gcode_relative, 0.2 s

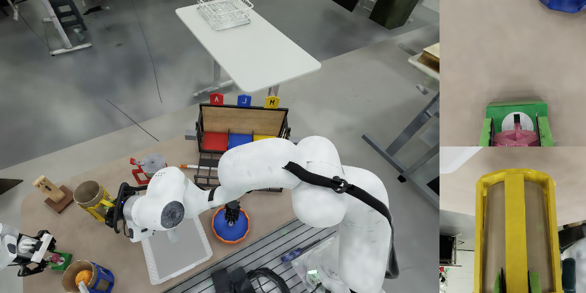R 488 232 153, 62 53 -59, -66 75 -2, 15. L 435 458 63, -17 -30 -94, -87 50 0, 32. Camera 21 49 943, 53 -27 -80, -45 -89 0

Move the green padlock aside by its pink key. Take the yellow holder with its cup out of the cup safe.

T1 G91 G1 X2.2 Y2.1 Z-12.7 A0.4 B0.1 C0.6 S0.0
T2 G91 G1 X0.0 Y0.0 Z0.0 A0.0 B0.0 C0.0 S0.6
